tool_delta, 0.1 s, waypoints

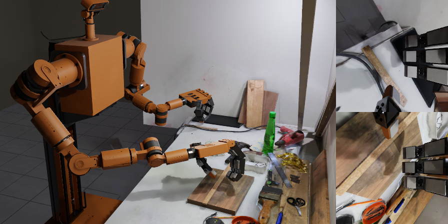R 223 799 1412, 6 98 -17, -79 16 60, 44, tips -132 -52 133, -142 -102 131, -120 -130 129, -98 -156 116. L 200 809 2097, -6 100 -1, 11 2 99, 44, tips -133 60 129, -138 110 127, -113 137 127, -89 162 116. Base. Camera 861, 0 34 94, 100 0 0

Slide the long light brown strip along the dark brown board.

R500500500500500500500t500500500i500500500m501501500r500500500 L501500511500500500499t500500500i501499500m501499500r501499500 B500500500
